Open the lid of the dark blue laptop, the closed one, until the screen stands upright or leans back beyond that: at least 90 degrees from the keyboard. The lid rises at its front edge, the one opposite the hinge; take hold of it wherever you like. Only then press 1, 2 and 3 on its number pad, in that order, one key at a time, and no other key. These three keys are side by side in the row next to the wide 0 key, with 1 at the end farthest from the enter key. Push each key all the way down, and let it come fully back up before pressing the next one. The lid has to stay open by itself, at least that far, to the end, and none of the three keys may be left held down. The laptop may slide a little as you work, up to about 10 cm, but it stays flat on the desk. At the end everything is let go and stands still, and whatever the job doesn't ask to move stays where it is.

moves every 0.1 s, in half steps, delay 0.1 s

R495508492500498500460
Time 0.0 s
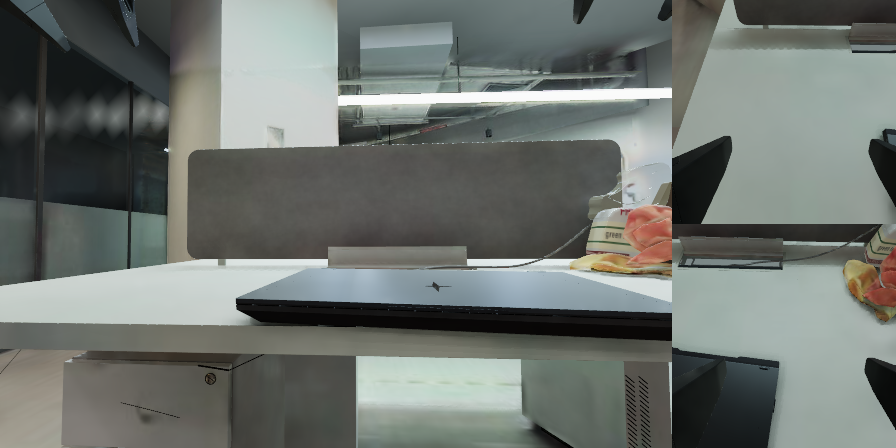C498 R580443347504566575600499495086 L428443360509562578599499490086

R488514486502496501460
R476532467503490499460
R465544453505486499460
R450568435507480500472
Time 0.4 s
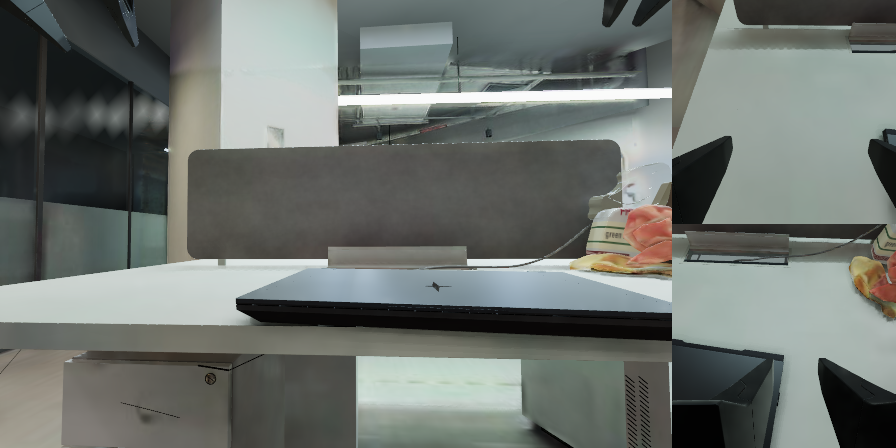C498 R575451340499564577600500502008 L428443360509562578599499490086

R443582424508476502484
R439592419508474502500
R437596418509474501500
R439600419508476502500
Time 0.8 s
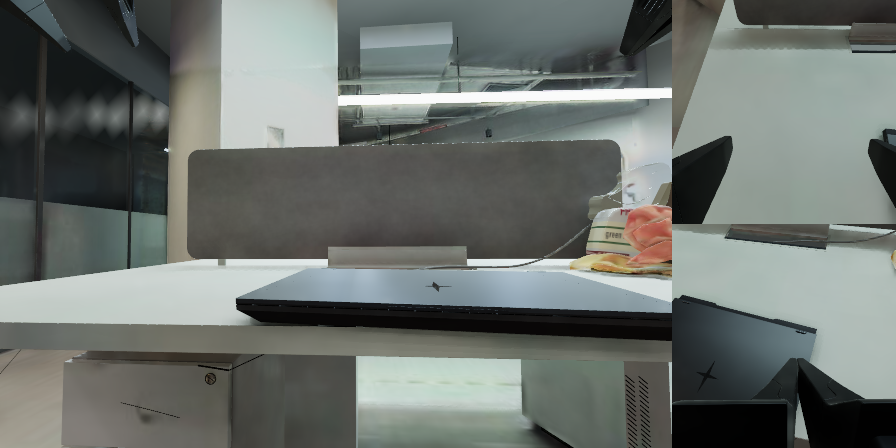C498 R564466326485560579598500518000 L428443360509562578599499490086

R441600420508476502500
R445602425506478501500
R448604431506478501500
R459590445505484503500
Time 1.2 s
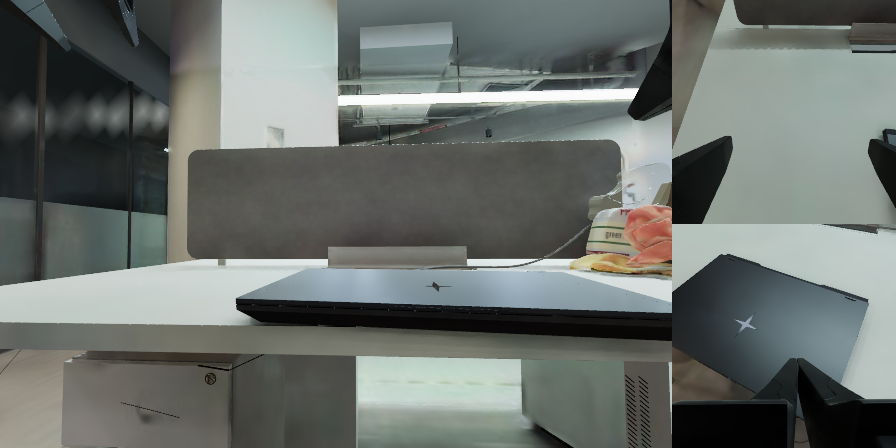C498 R551489309471556578594499535000 L428443360509562578599499490086

R465576453505486503500
R478548470503492502500
R487530483502494501500
R495510492
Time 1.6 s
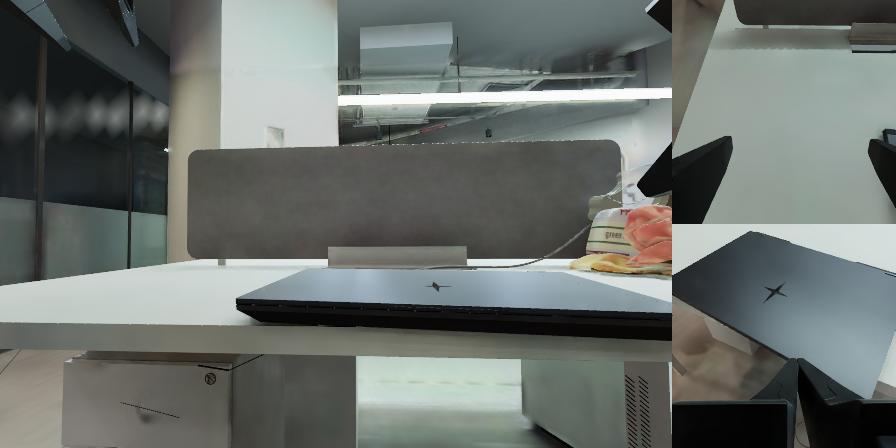C498 R547497304466552578592500540000 L428443360509562578599499490086

R499504497
hold
hold
hold
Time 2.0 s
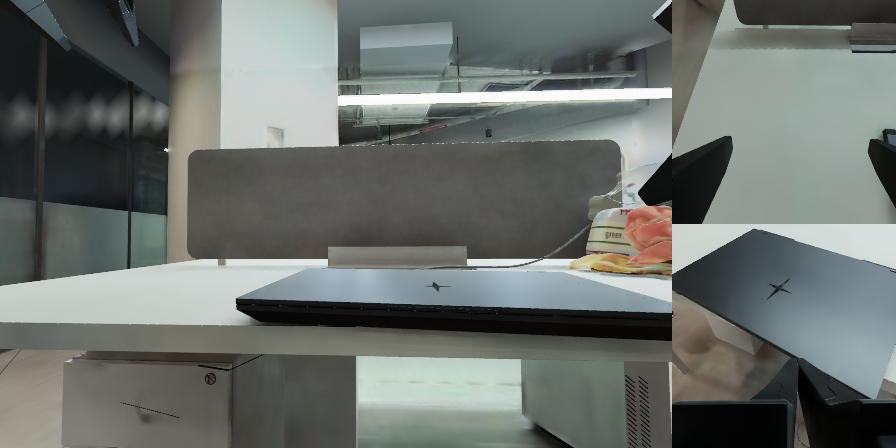C498 R548497304466552578592500540000 L428443360509562578599499490086

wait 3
R497508501498502499500
R496514502
R491534507493502496500
R488548509488504493500
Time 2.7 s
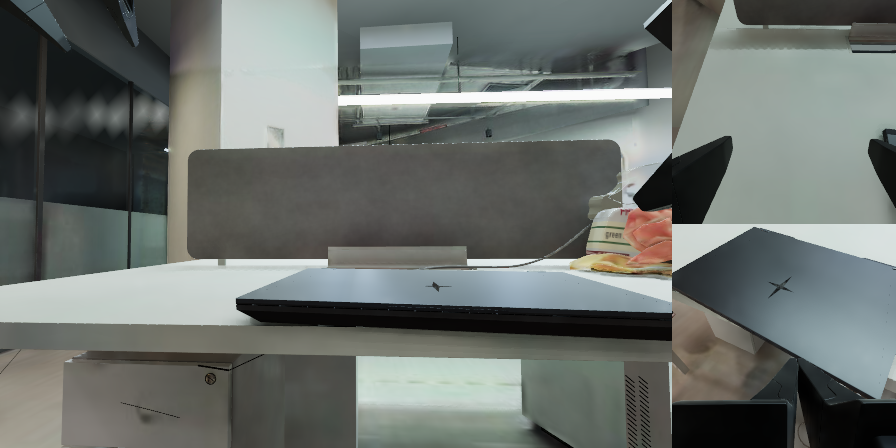C498 R547500304467554578592500539000 L428443360509562578599499490086

R483566513484506492500
R481576516481508493500
R484576523483510494500
R484570527484512495500
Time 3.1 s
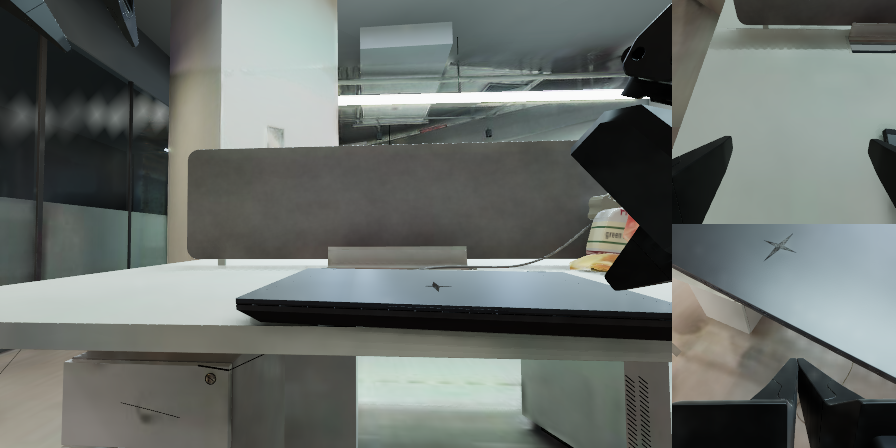C498 R543516308475566571594499534000 L428443360509562578599499490086

R493548531489514496500
R503526534494516499500
R503508530500512500500
R504502521500508500500
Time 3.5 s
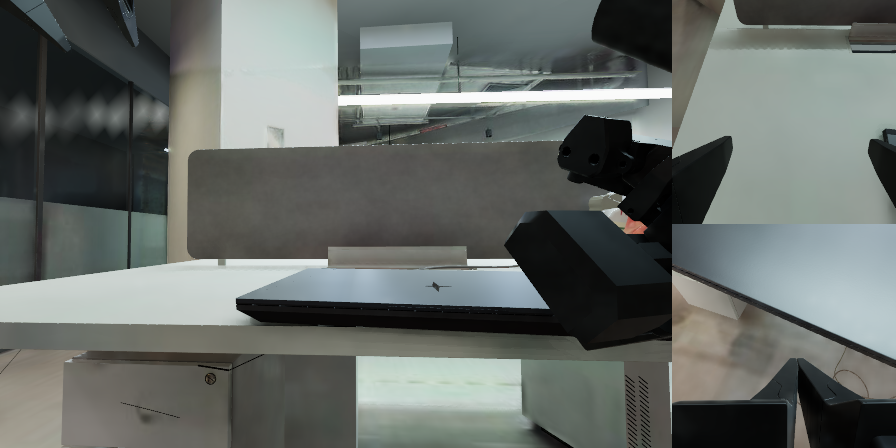C498 R543521313482569570597499526000 L428443360509562578599499490086

R503500511
R504502509500504500500
R503502507
R502500508500504500500
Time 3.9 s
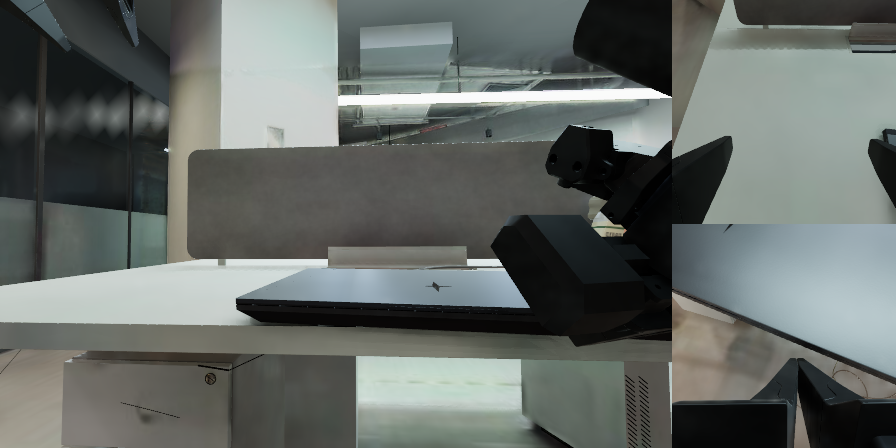C498 R544521315484569570597499523000 L428443360509562578599499490086

R503500507
R501500505
R501496505
R501492505500504500500
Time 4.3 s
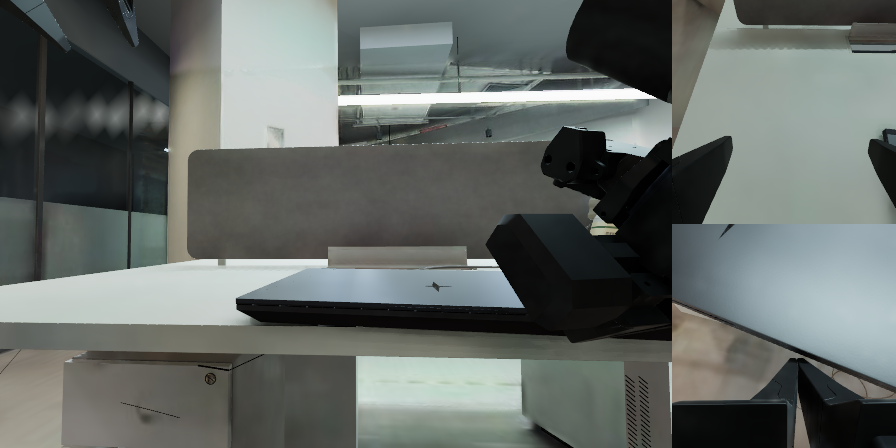C498 R544521316485570570597499523000 L428443360509562578599499490086

R501488505
R500482507
R502476508
R501472510506500501500
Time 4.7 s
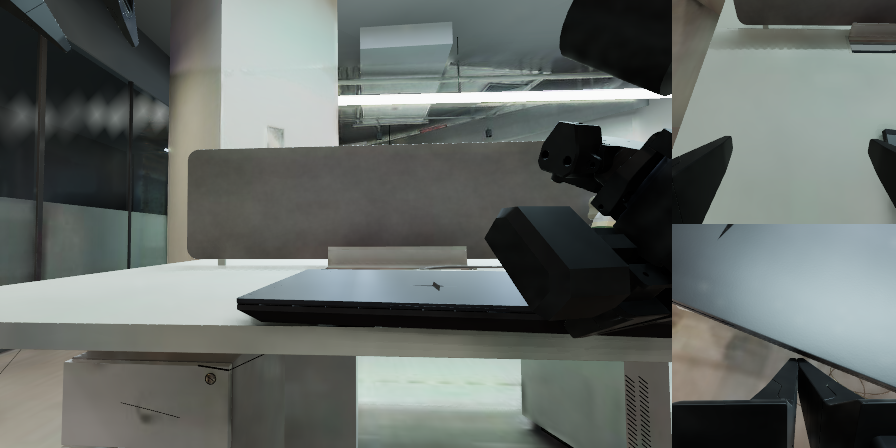C498 R545519316486571569598498521000 L428443360509562578599499490086

R499470509510498503500
R498468508512498503500
R499476506508500502500
R499486506
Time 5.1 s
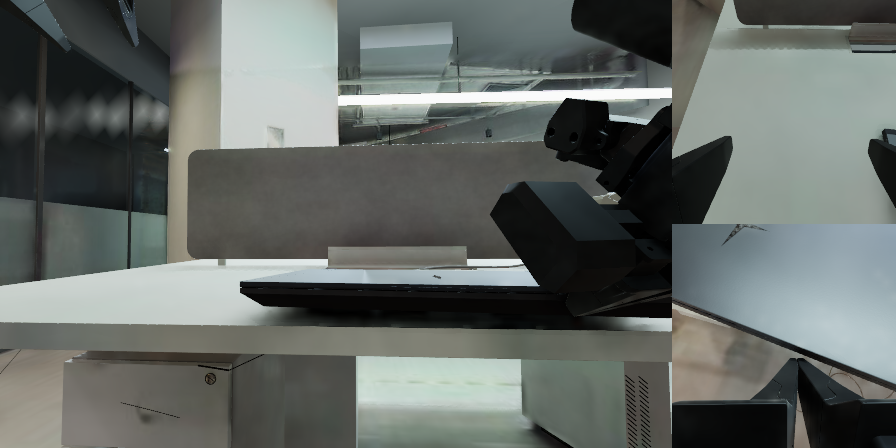C498 R545516317485568571597498523000 L428443360509562578599499490086

R496490507
R497492505
R496492507
R497492505
R498494503
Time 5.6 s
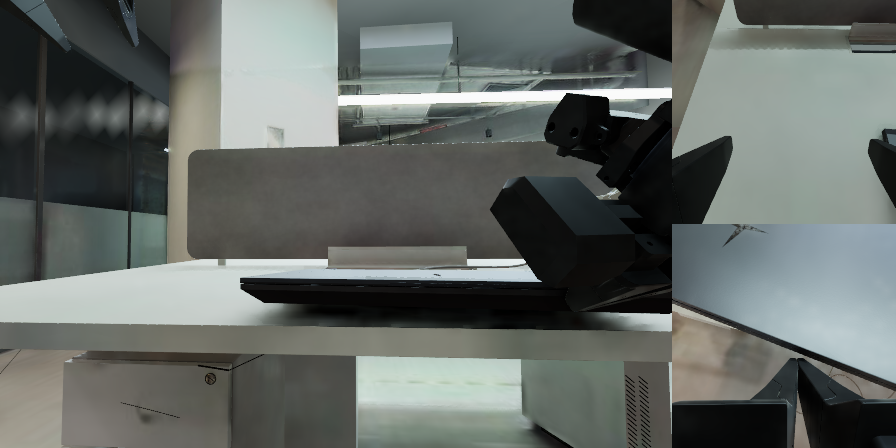C498 R545515317485568572597498522000 L428443360509562578599499490086

R498494503
R499496502
hold
hold
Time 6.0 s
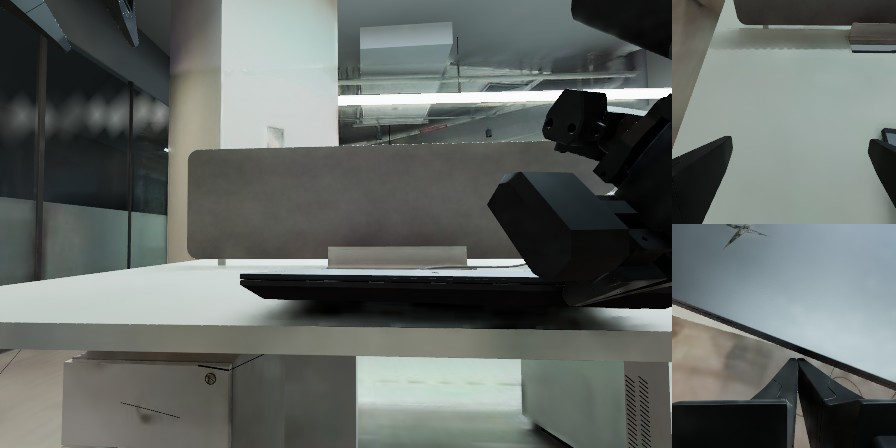C498 R545515317485568572597498522000 L428443360509562578599499490086

hold
R498506499
R500512500497502501500
R500518500496502500500
R500520500494502499500
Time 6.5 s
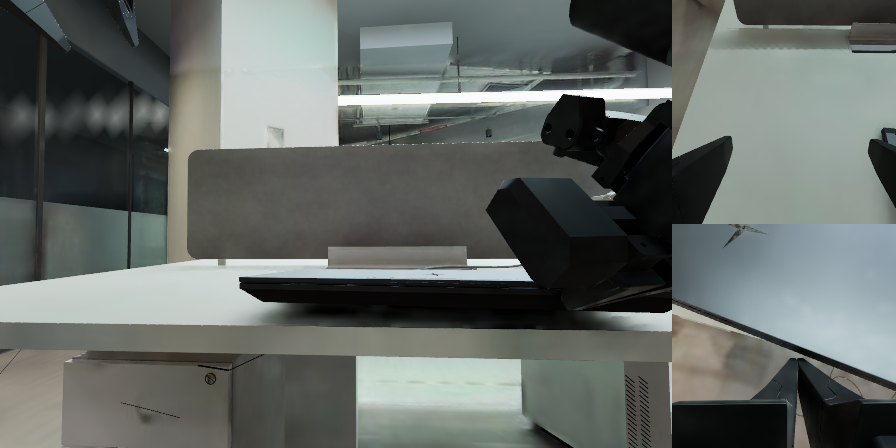C498 R544517317485569571598498522000 L428443360509562578599499490086

R501520498
R499518497496502500500
R499516497
R499516497
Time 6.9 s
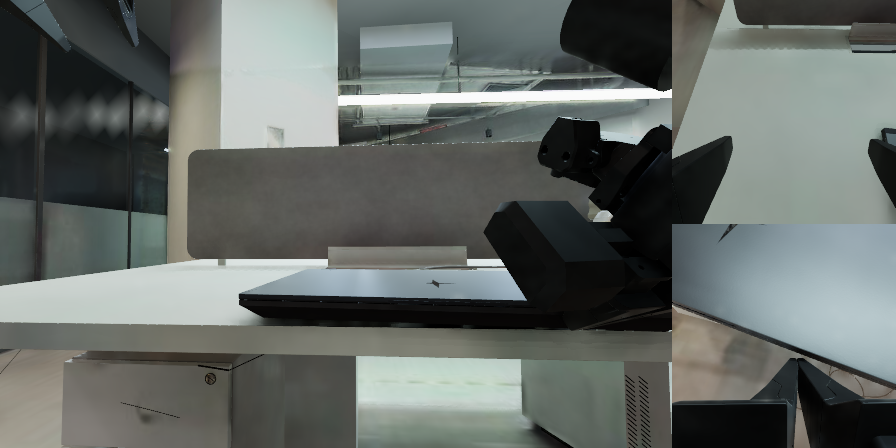C498 R544520317487570570598498520000 L428443360509562578599499490086

R501514498
R502512497
R502512492
R502510489497498498500
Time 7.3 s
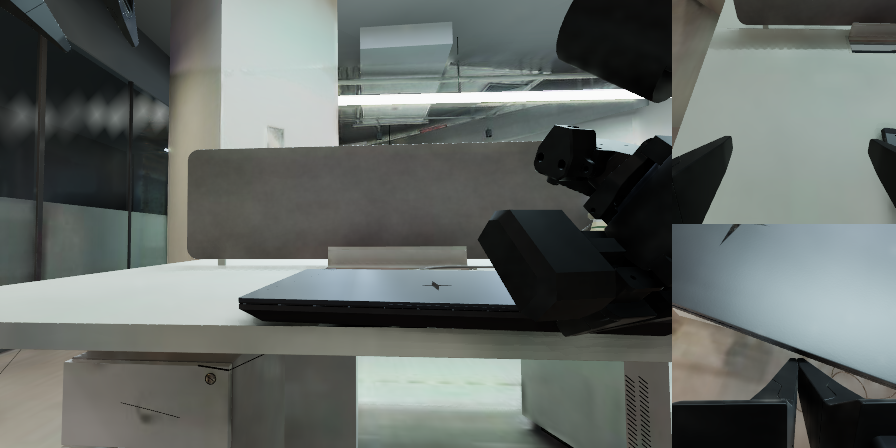C498 R544520317486569571598499520000 L428443360509562578599499490086

R504508486497496498500
R503508483497494498500
R502506480499494497500
R502502480501492498500
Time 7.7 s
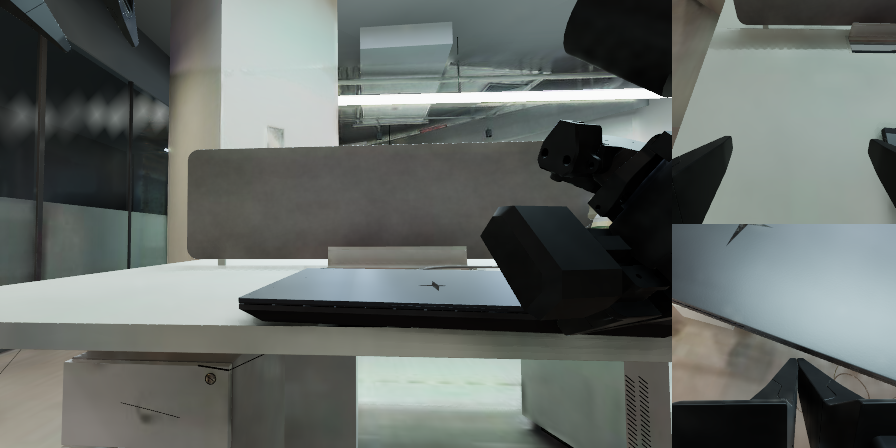C498 R543519316483568572597500524000 L428443360509562578599499490086

R504500481501494498500
R508502484499494497500
R504506489
R507510492
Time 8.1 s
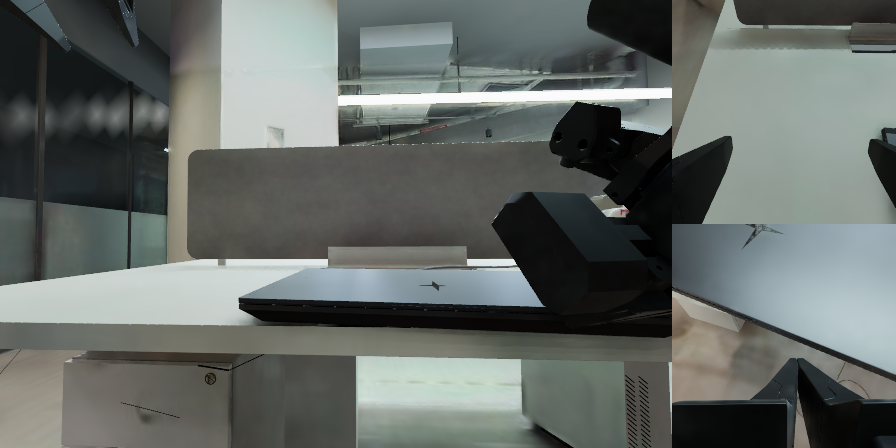C498 R543518314480566572596500527000 L428443360509562578599499490086

R504510493
R505510491
R505510491
R507510492
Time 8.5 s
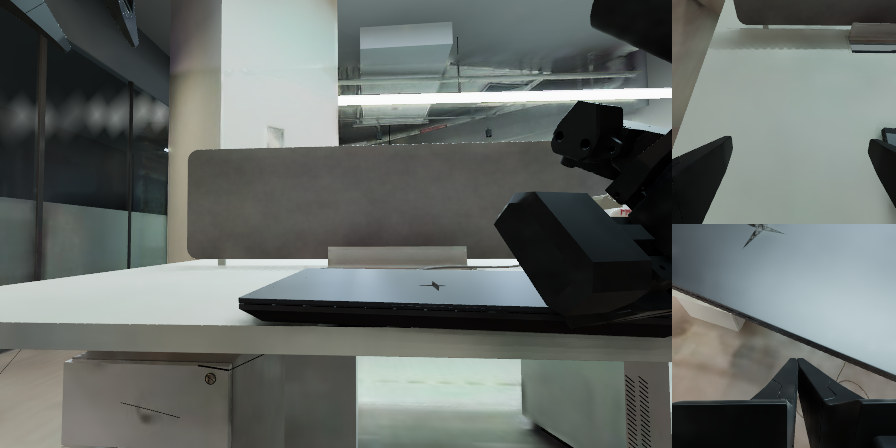C498 R543518314480567572596499527000 L428443360509562578599499490086

R503506495
R502506497
hold
hold
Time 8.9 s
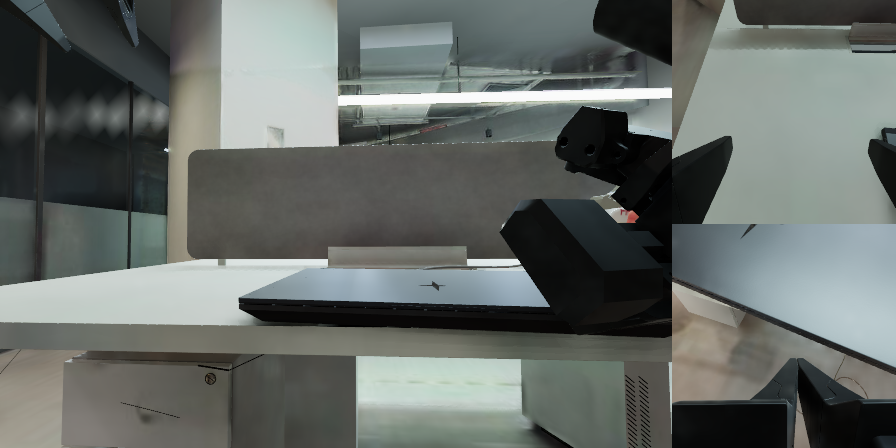C498 R543519313481567571596499527000 L428443360509562578599499490086

hold
hold
R500502504500502500500
R502506508
R503504511498506499500
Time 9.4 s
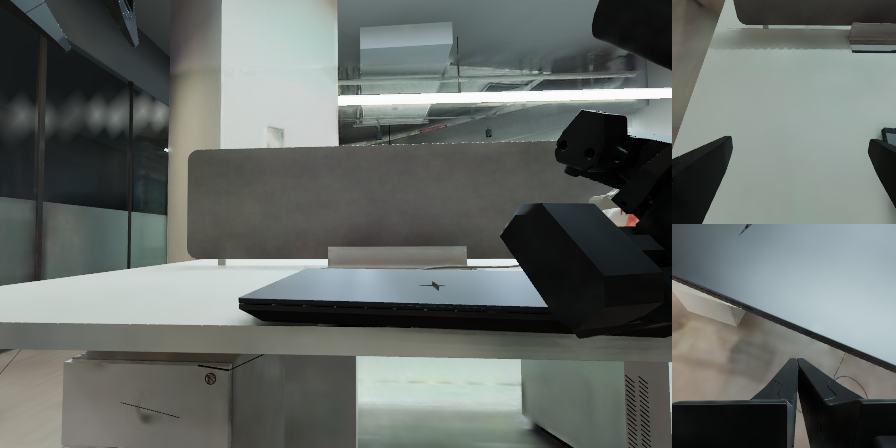C498 R544520314482568571597499526000 L428443360509562578599499490086

R502502513498506499500
R500500512
R502500508500504500500
R500500507
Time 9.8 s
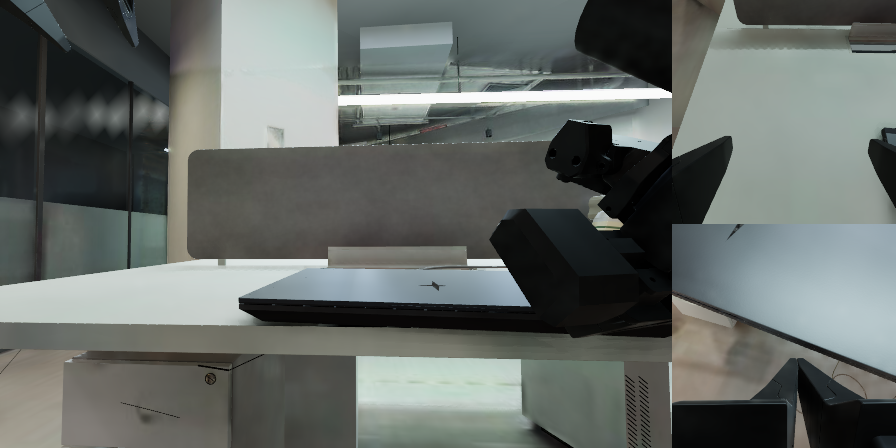C498 R544520316484568571597499523000 L428443360509562578599499490086

R500500507500504500500
R502500508
R500498507
R500494507
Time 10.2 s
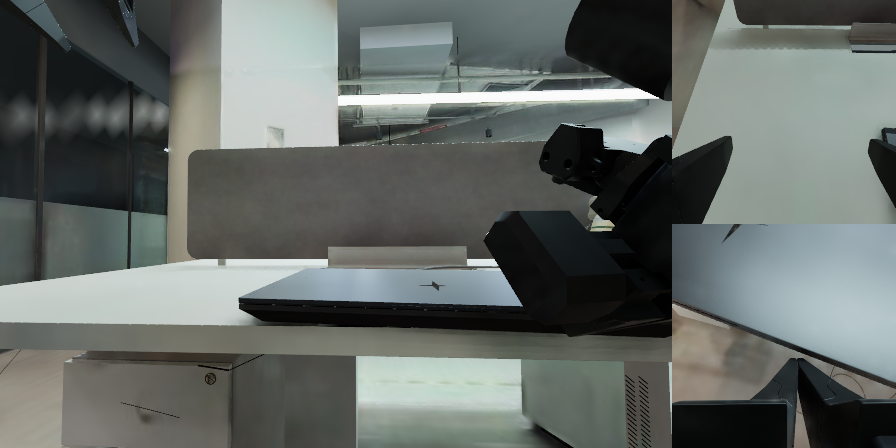C498 R544520317485569571598499521000 L428443360509562578599499490086

R500490507500504500500
R500486507
R500482507
R501474510503500502500
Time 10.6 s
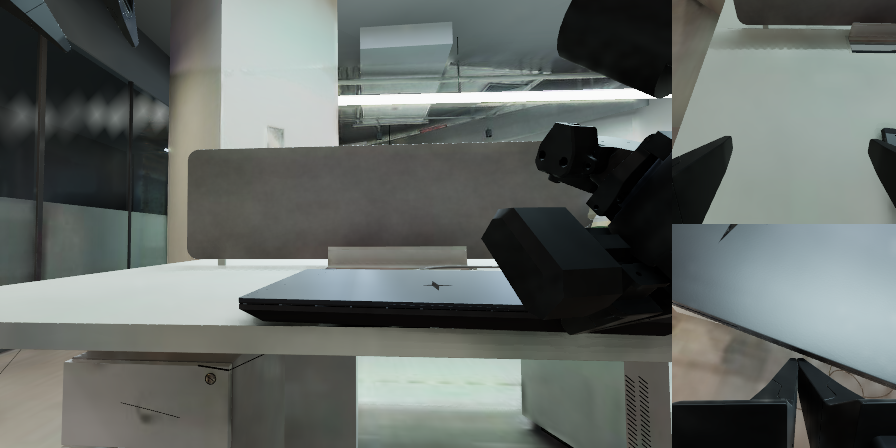C498 R545519317486570570598498521000 L428443360509562578599499490086

R499470509507500504500
R498468511510500503500
R498468508512498503500
R498474508510498503500
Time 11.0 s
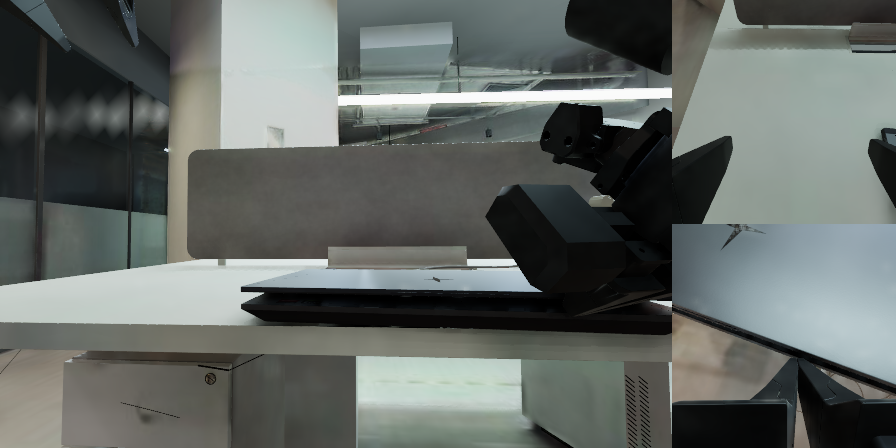C498 R545516317485568572598498522000 L428443360509562578599499490086

R498484508506500501500
R498490508
R496488507
R496488507
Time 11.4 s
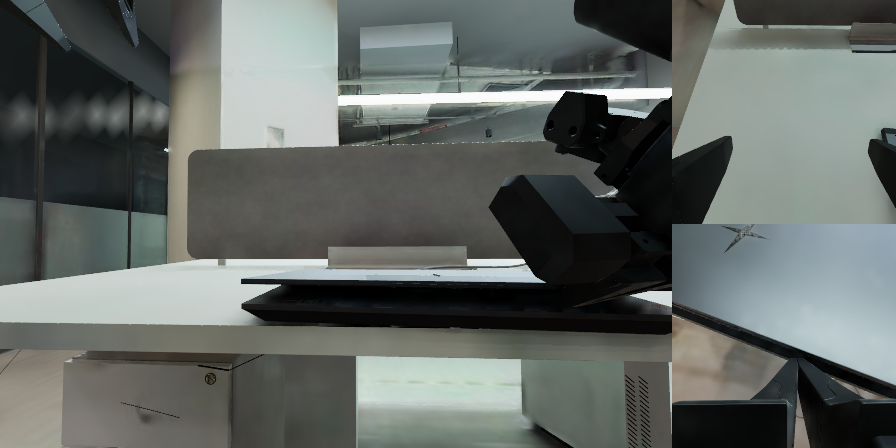C498 R545515318485567572597498523000 L428443360509562578599499490086

R496490507
R496490507
R497492505
R496492507
R496492507
R499490506
R499490506
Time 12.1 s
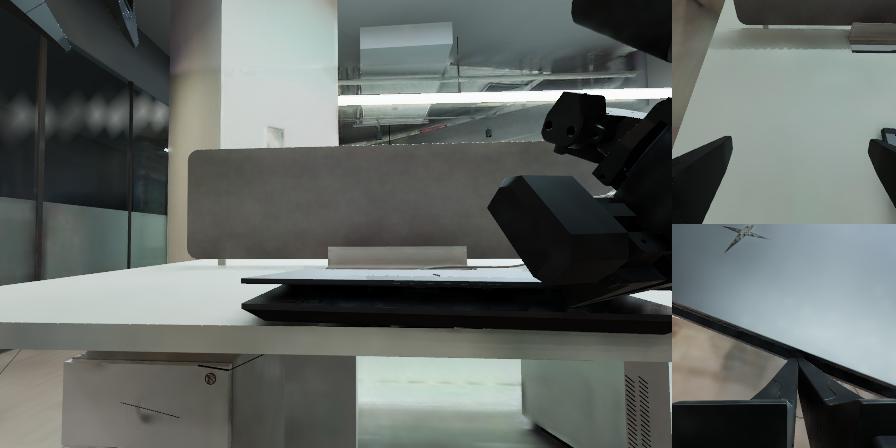C498 R545515318485567573597498522000 L428443360509562578599499490086

R497490505
R497492505
R497492505
R498494503
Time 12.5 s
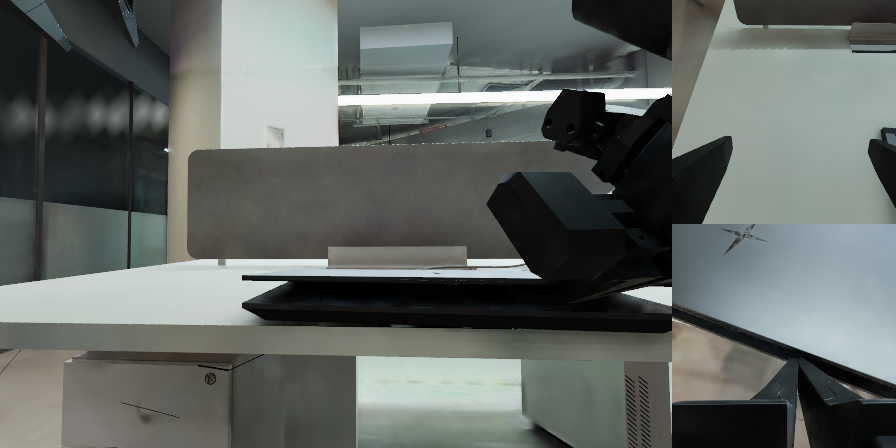C498 R545514318485566573598498522000 L428443360509562578599499490086

R496496502
R496496502
R499496502
R499496502
R499496502
hold
R499492502503500502500
R498484503507498504500
R500466507516496505500
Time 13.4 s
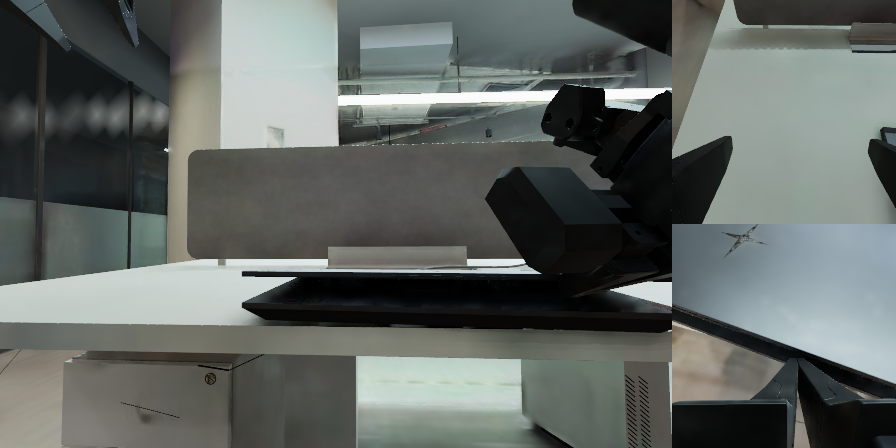C498 R545513319484565575598498522000 L428443360509562578599499490086

R501454510523494504500
R501436517531496507500
R503422525536498510500
R507406539539504509500
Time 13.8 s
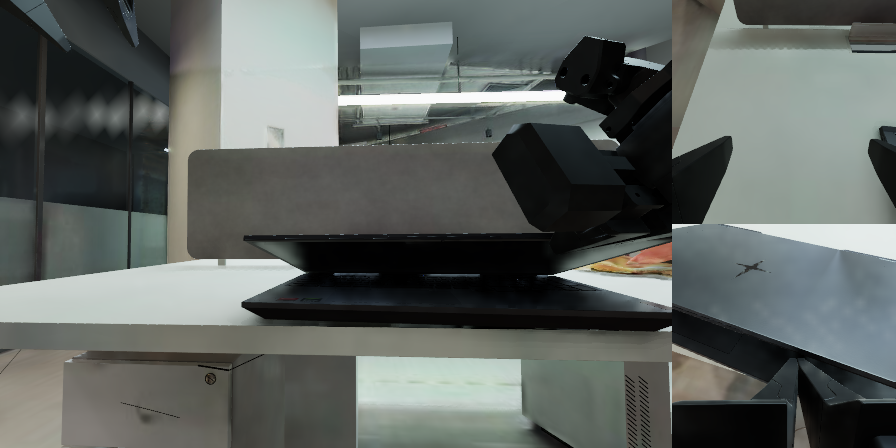C498 R545499324479545587597499524000 L428443360509562578599499490086

R510396550539508509500
R510394564533512508500
R512396573529514506500
R513408583515516502500
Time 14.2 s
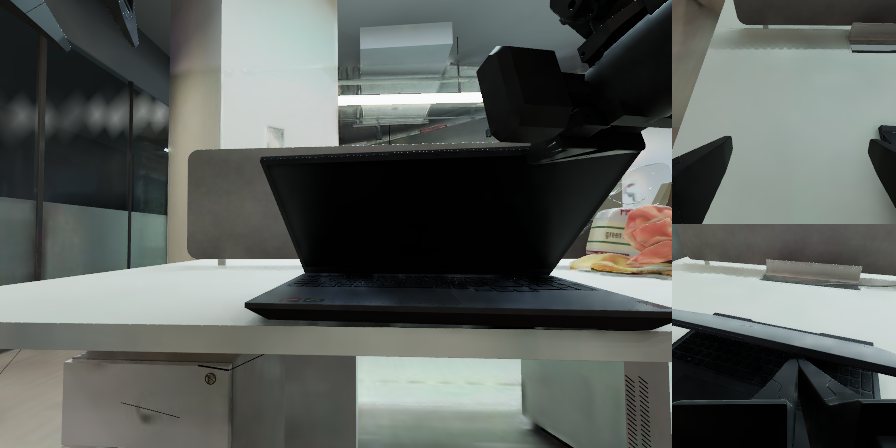C498 R547477338485523596599499515000 L428443360509562578599499490086

R516416589503518499500
R516426601500520500500
R516438605500518500500
R521454613500518500500
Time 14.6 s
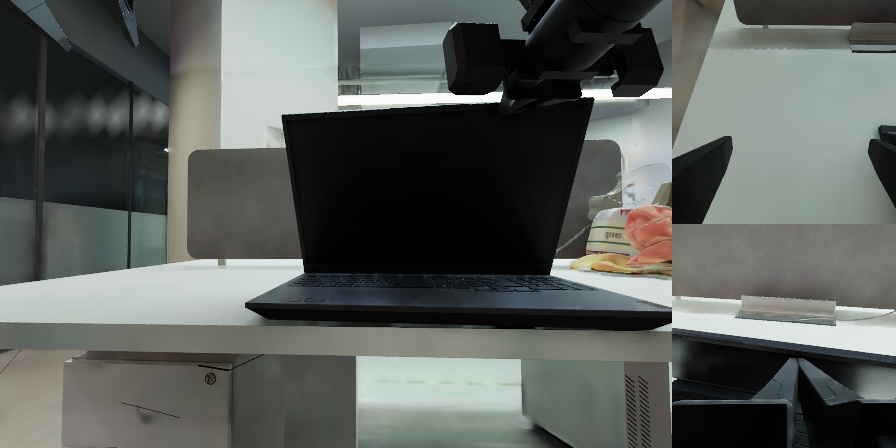C498 R549464356496521598600499504000 L428443360509562578599499490086

R522468618498516499500
R522486618498516499500
R524502619497514498500
R522512607496512500500
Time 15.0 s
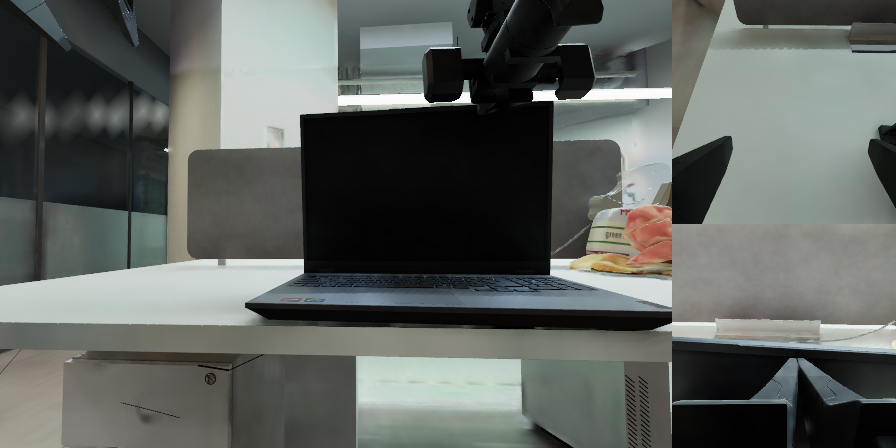C498 R553459382507520598600499493000 L428443360509562578599499490086

R522520592496512500500
R518524571496510500500
R514526558497506498500
R511522537
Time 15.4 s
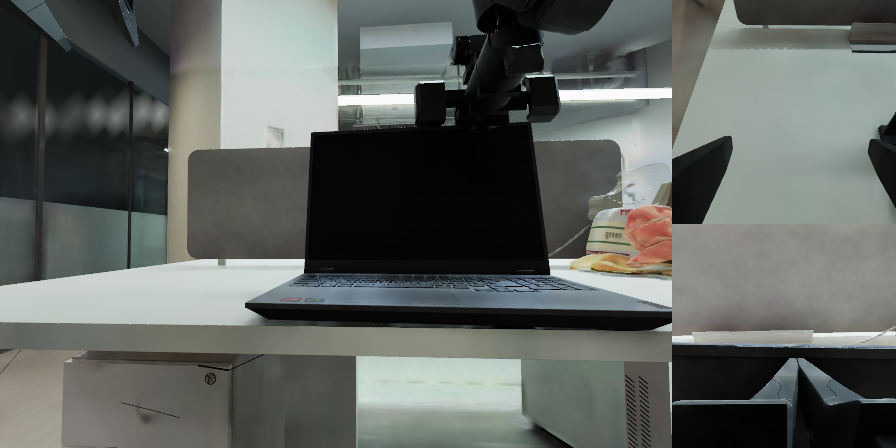C498 R556460395511521597599499489000 L428443360509562578599499490086

R510522522
R507518509
R505516503
R504516500
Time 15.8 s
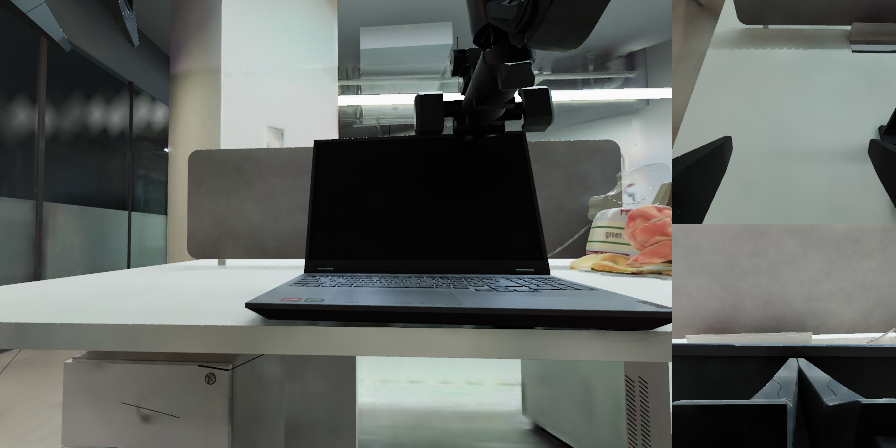C498 R557461398512521597599500488000 L428443360509562578599499490086

R503514499
R503514499
R503516499
R503514499
R501510498
R498508499
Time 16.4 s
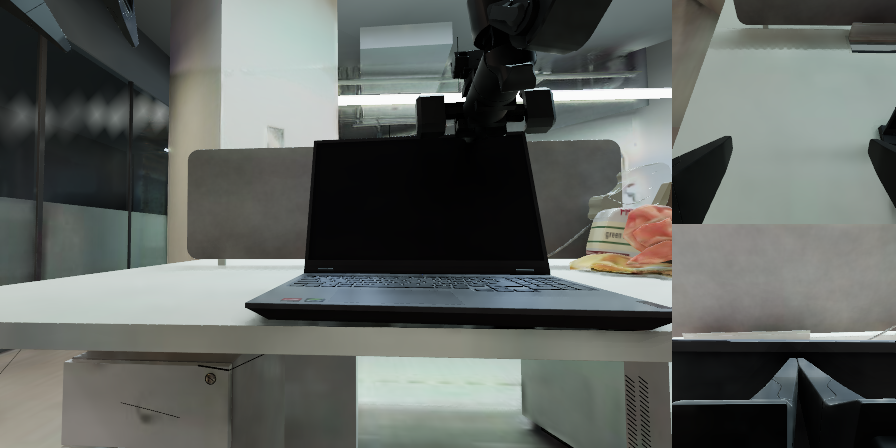C498 R557463398513522597599499487000 L428443360509562578599499490086

hold
hold
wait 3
R499502490
R497502482
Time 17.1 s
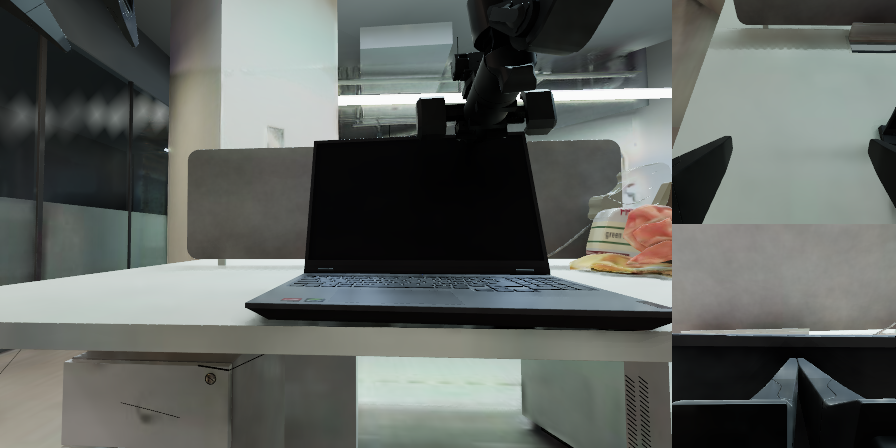C498 R557464398513523597599499487000 L428443360509562578599499490086

R491512460495498501500
R488516442489496503500
R485538421479494504500
R482558410472494504500
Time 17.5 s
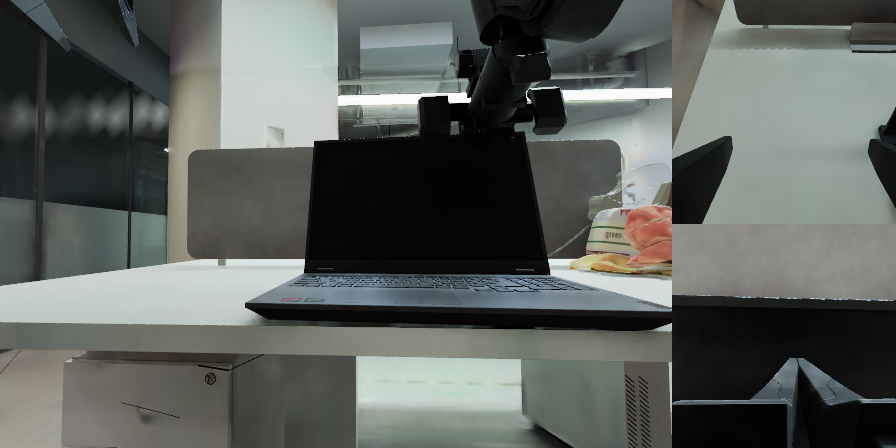C498 R556468387511530595599498489000 L428443360509562578599499490086

R482576405463496503500
R485584405457498505500
R489590409453504504500
R491596413450508505500
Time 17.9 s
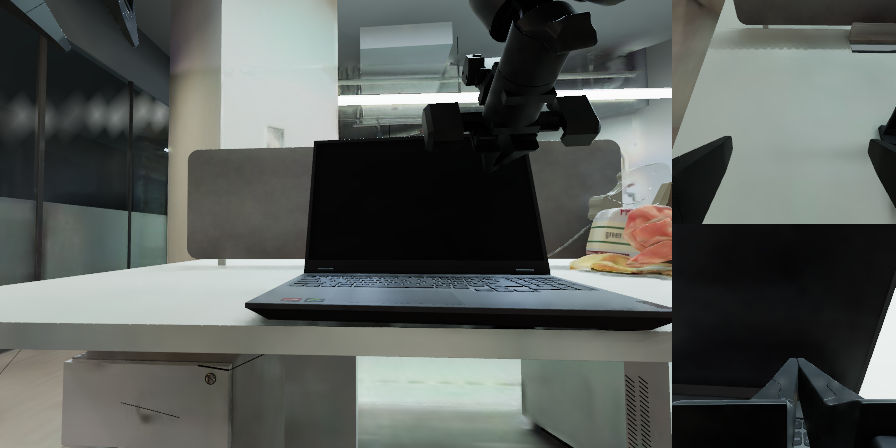C498 R553484367509556582600498491000 L428443360509562578599499490086

R496594425449508507500
R501596433448508509500
R506582455454506507500
R508566472461502507500
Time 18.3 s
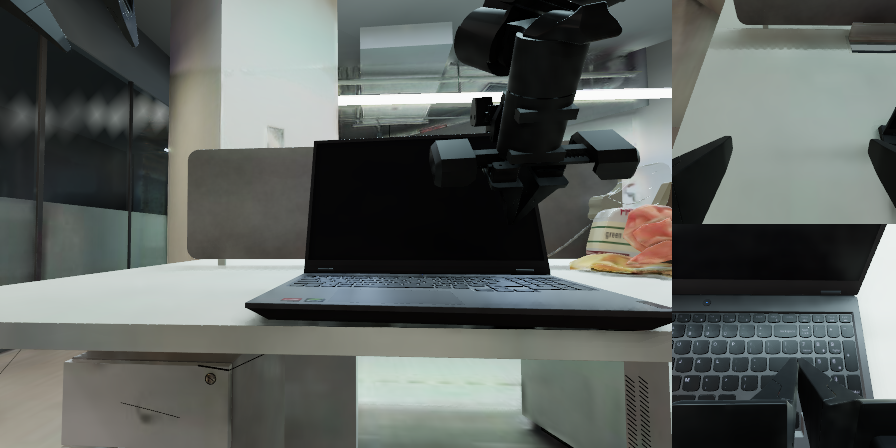C498 R553504352510584554599498485000 L428443360509562578599499490086

R511542490476500504500
R509526496485500502500
R503508499495500501500
hold
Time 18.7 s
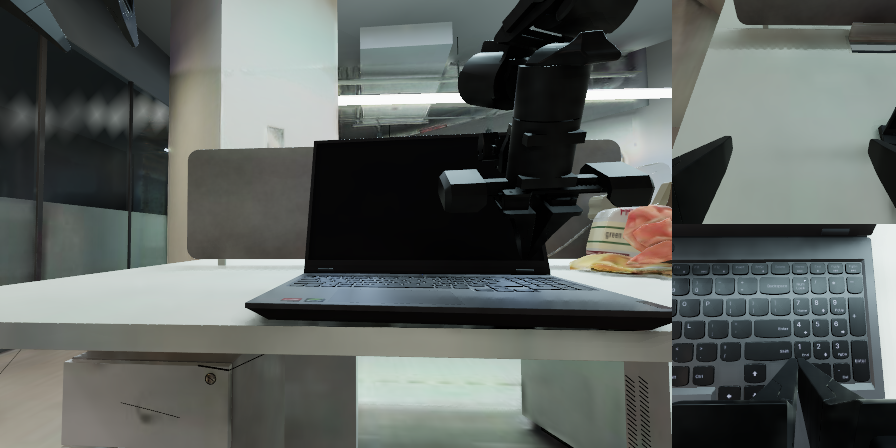C498 R555509351509589545599498484000 L428443360509562578599499490086

hold
R499496502
R499496502
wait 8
R509514512498498499500
R519526527
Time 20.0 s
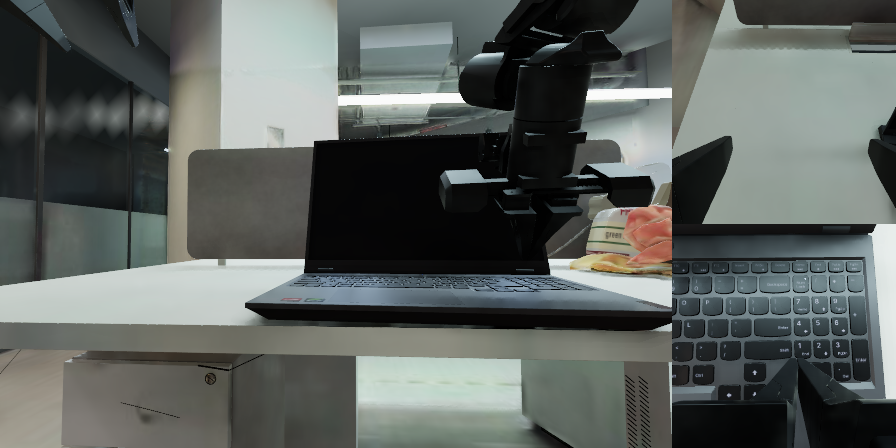C498 R555509351508589546599499485000 L428443360509562578599499490086

R515528525
R509524517502498501500
R503520507
R502516501
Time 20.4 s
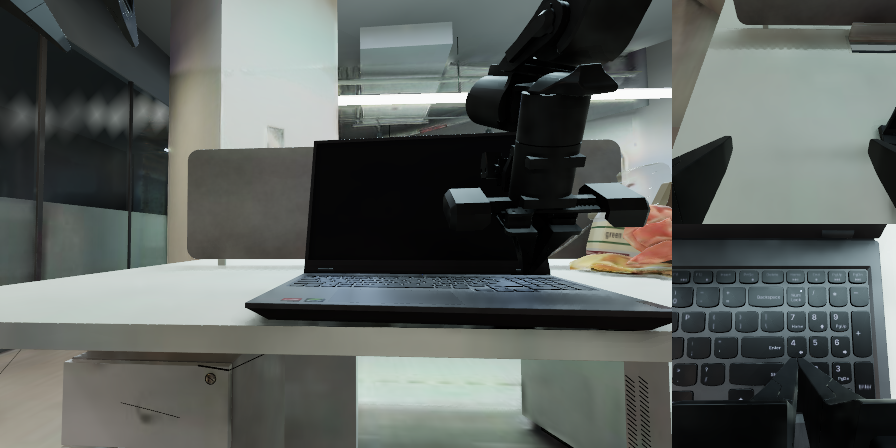C498 R557514355507588546599499486000 L428443360509562578599499490086

R501512498
R501512498
R501510498
R501508498
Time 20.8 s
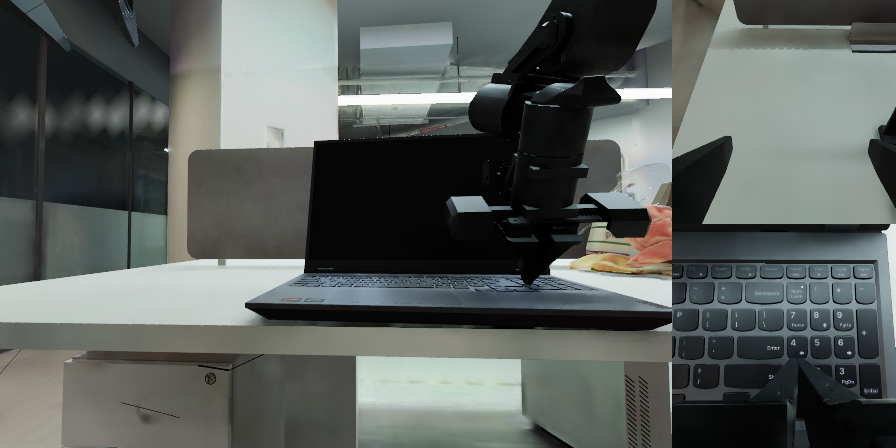C498 R557516355507588546599500486000 L428443360509562578599499490086

R500508500
R501508498
R501506498
R501508498
R501494498
R501480498
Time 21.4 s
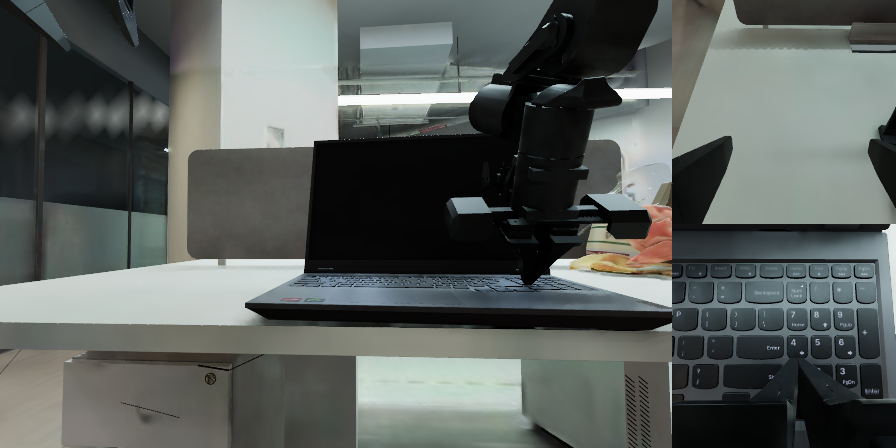C498 R557516355507589546599499486000 L428443360509562578599499490086

R513480498
R525486497
R523498497
R514510497
